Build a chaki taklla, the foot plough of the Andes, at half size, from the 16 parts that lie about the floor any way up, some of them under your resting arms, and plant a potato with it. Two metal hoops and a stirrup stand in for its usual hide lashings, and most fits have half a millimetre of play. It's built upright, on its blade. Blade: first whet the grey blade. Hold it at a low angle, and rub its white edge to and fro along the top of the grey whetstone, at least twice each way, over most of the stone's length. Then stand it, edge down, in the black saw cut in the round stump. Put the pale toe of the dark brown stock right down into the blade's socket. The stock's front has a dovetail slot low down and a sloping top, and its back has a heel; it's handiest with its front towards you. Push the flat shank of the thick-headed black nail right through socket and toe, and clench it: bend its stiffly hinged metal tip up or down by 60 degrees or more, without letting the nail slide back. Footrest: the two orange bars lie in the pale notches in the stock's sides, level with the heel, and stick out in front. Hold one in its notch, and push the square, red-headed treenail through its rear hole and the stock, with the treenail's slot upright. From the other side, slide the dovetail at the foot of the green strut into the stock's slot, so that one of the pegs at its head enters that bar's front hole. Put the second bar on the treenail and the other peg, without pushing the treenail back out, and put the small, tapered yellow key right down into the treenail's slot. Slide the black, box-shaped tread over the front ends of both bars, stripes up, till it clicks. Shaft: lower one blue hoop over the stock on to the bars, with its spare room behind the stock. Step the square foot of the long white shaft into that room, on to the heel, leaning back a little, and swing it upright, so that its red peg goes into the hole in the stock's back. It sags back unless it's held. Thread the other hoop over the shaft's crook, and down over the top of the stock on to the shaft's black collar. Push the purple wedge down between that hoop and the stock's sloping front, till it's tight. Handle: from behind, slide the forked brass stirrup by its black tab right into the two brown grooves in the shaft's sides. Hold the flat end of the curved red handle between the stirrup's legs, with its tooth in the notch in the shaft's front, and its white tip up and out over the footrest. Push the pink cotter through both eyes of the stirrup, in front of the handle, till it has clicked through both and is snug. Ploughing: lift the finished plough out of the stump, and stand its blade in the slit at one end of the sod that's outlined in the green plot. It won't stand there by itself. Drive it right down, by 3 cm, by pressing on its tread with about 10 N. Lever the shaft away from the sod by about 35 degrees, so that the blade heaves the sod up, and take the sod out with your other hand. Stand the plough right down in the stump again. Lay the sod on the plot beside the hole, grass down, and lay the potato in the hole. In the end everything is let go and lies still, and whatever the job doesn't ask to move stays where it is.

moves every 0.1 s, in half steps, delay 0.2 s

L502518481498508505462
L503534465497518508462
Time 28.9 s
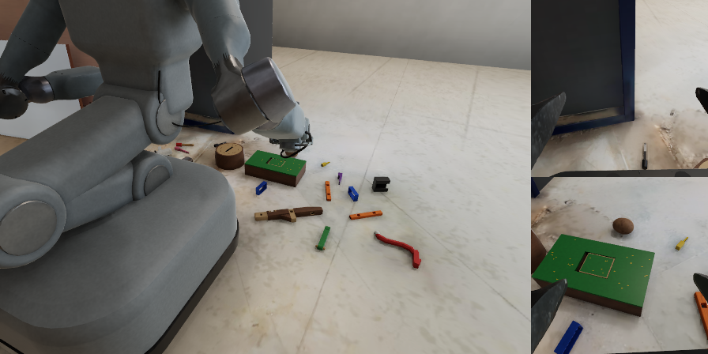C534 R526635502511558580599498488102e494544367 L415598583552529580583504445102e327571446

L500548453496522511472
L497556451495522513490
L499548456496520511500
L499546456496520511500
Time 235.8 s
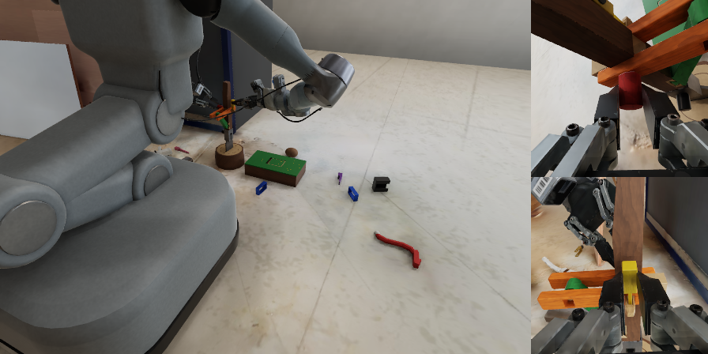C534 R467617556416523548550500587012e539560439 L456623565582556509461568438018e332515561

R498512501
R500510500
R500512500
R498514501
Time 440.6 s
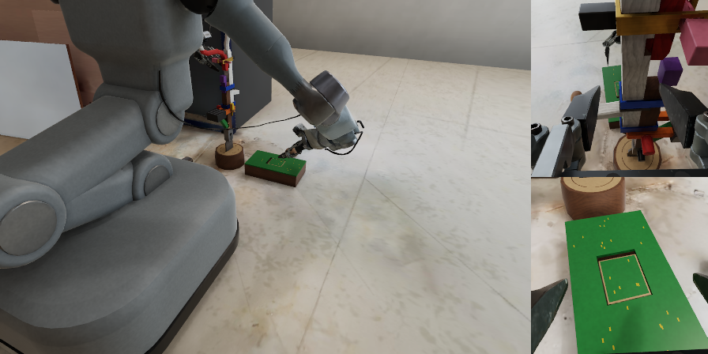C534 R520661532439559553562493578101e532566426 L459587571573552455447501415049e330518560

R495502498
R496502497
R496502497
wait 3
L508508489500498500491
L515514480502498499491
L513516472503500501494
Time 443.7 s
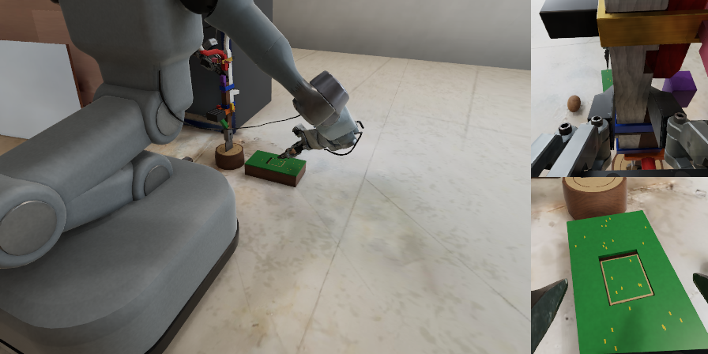C534 R520661531439559553561493579101e532566426 L465591565573553457448501414024e332520561

L511424499504500480490
L510428502503500488490
L511434504500500496490
L512434503498500496490
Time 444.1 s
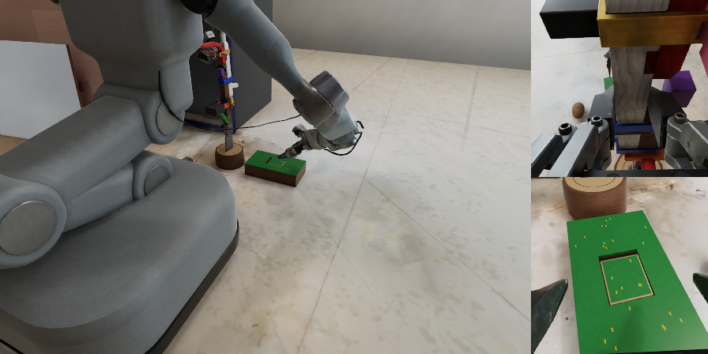C534 R520662531439559553561493579101e532566426 L465583565575550457448504414024e329518559

L511456504
L508474503
L505482502
L505482502
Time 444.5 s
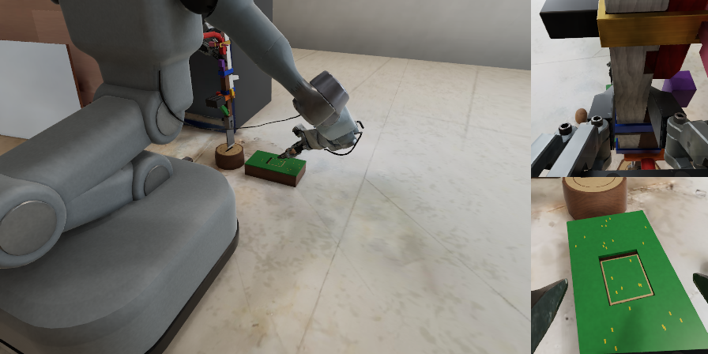C534 R520662531439559553561493579101e532566426 L466576565576549457449504414024e328516559

L507482501
L507482501
L505482502
L505482502
L523468492
L538454482503498496490
L558456468505498496490
L566472458505498496490
L568482452503498496490
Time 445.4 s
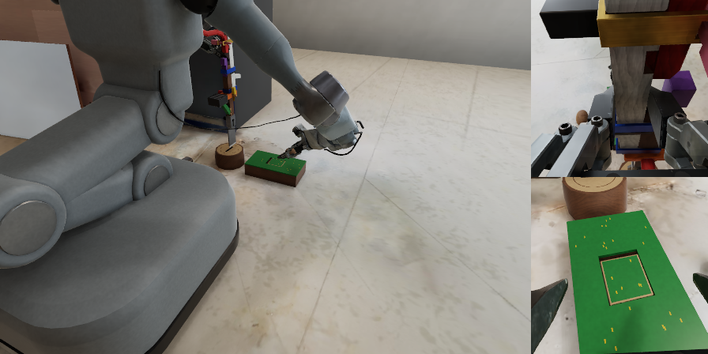C534 R520662531439559553561493579101e532566426 L470574563576550459450504413024e329515560

L566484453502498495490
L567484455502498495490
L565484456503498496490
L541482470
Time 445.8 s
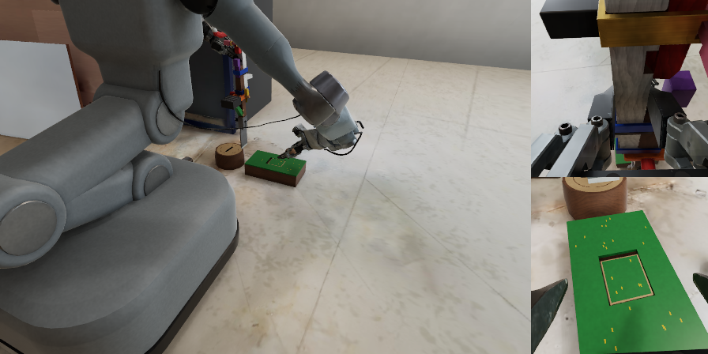C534 R520662531439559553561493579101e532566426 L482573555578550463453507412024e336516563

L543482469502500495490
L558486468503496496490
L567484455503498496490e553496519
L544480466e535492512
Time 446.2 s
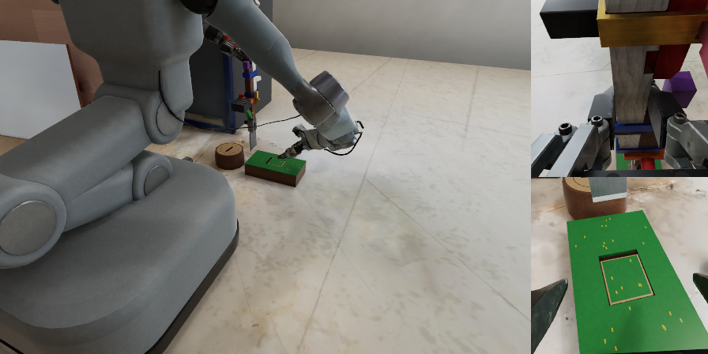C534 R520662531439559553561493579101e532566426 L491574549579551466455509411024e342518566

L535488477503498496490
L540494481
L539492470
L533490476501500497490
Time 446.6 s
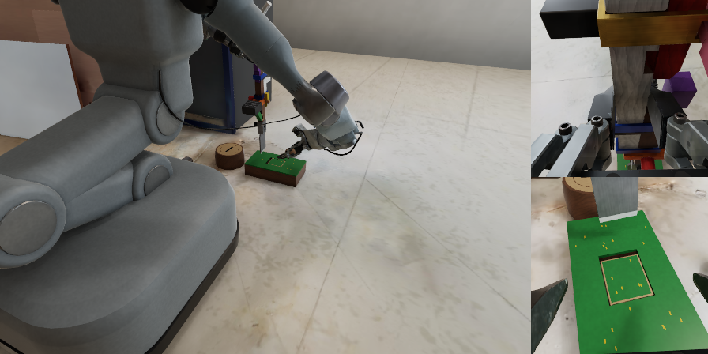C534 R520662531439559553561493579101e532566426 L500574544580551468457511410024e350518568

L529488486
L518484491
L512490492
L511496499
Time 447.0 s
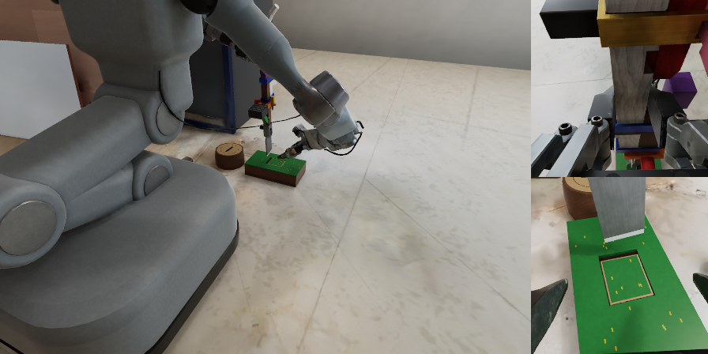C534 R520662531439559553561493579101e532566426 L506575539580552469458511410024e355520569

L513498498
L512500497
L512500497
L510500498500498496490
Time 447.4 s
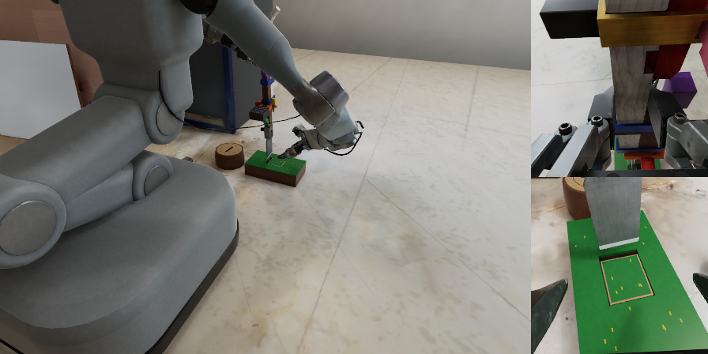C534 R520662531439559553561493579101e532566426 L506577539580552469458511410024e356521570

L509492500
L507488497e504490503
L507484497
L506484499
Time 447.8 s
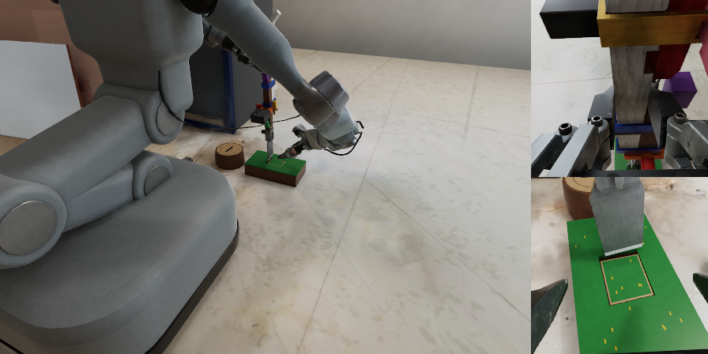C534 R520662531439559553561493579101e532566426 L507580539580551470459511410024e357522569

L508482498
L508482498
L508482498
L508482498
L506482495504502498490
L504488489507502501490
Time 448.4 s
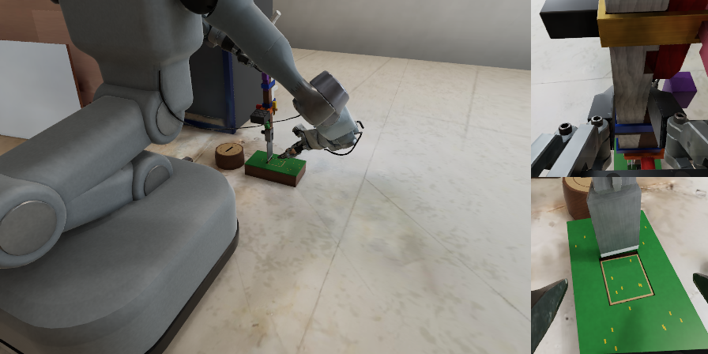C534 R520662531439559553561493579101e532566426 L507580539580551470459511410024e357521570

L502492490507500501490
L502494495
L500496500
hold
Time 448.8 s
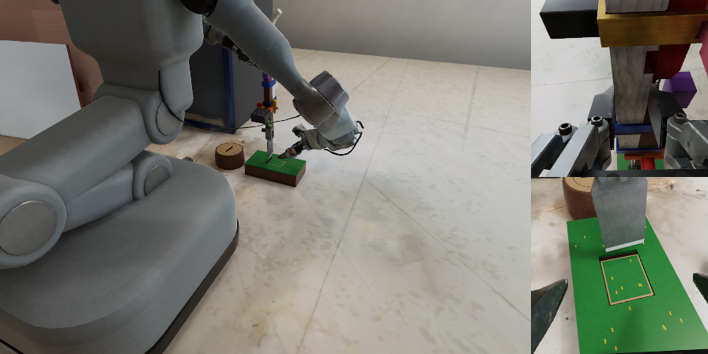C534 R520662531439559553561493579101e532566426 L507578537580552471458514410024e358520570

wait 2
L499504503
L496510502
L496514502497500499490
L495516503
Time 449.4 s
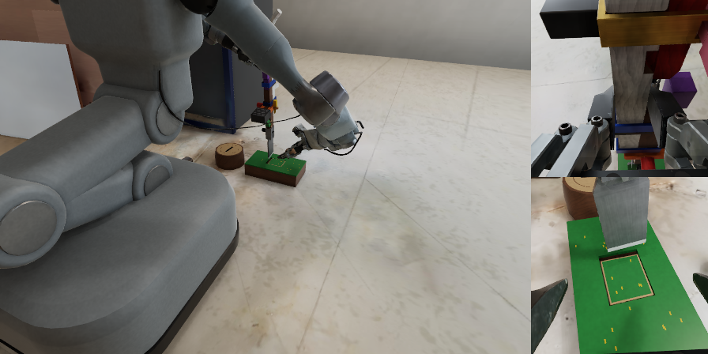C534 R520662531439559553561493579101e532566426 L507578537580553472458515410024e358520570

L495516503
L496510502
L500508500
L501510502
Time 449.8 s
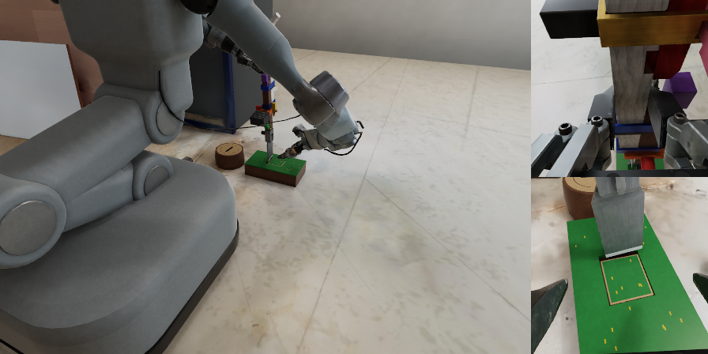C534 R520662531439559553561493579101e532566426 L506581537580552471458514410024e357521570

L500510500
L498508496
L498502490
L496500486
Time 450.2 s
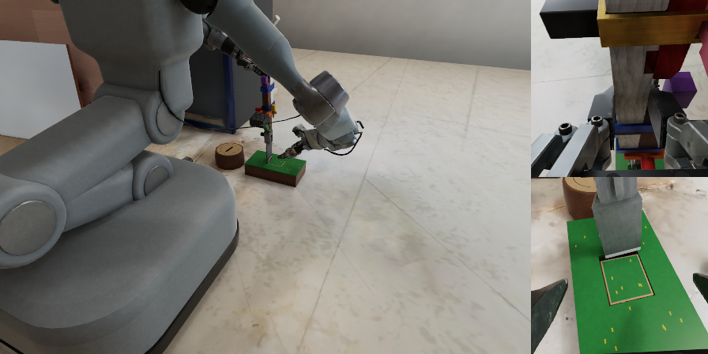C534 R520662531439559553561493579101e532566426 L506583538580552471458514410024e357522570

L499500494496502502490
L503502505
L508502516496498502490
L507498514
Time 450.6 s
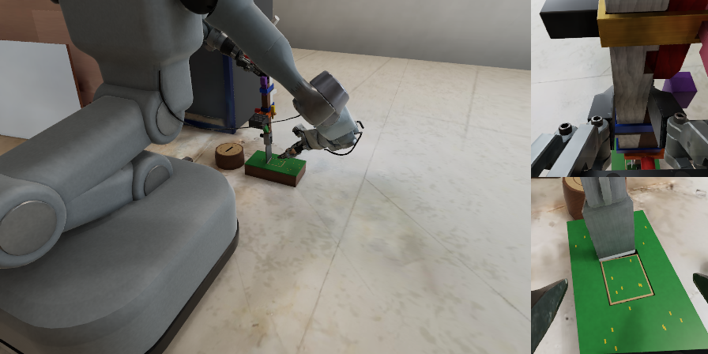C534 R520662531439559553561493579101e532566426 L506583536580552470458513410024e357522569

L507496510496500502490
L508496512495500503490
L509496515
L510498517497500499490
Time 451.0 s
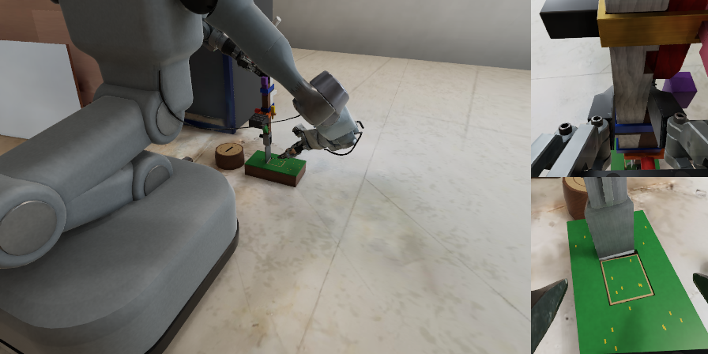C534 R520662531439559553561493579101e532566426 L506584538579553469458510410024e358522570

L509498515496500500490
L508496512
L507496510496500500490
L509498509
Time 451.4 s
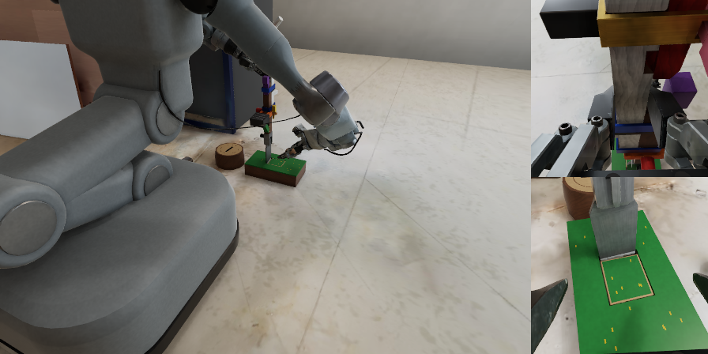C534 R520662531439559553561493579101e532566426 L507585542578553468458508410024e360522570

L511498515496500500490
L510500513
L509498509
L505500506
